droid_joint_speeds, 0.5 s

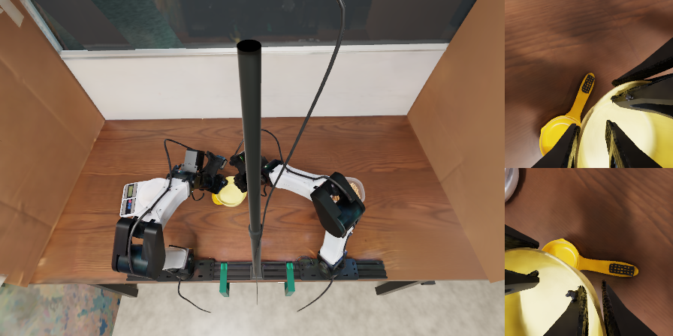R joints 41 99 66 -22 -12 5, 309 69 112, 28 52 -81, 64 -73 -24, 9. L joints -11 73 47 -30 24 10, 297 125 132, 41 -49 -77, -53 -82 24, 25. Camera -193 4 959, 56 1 -83, 0 -100 -1

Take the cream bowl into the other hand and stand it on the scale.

[0.00, 0.00, 0.00, -0.01, 0.01, 0.00, 1.00, 0.00, 0.00, -0.01, 0.01, -0.02, 0.00, 1.00]
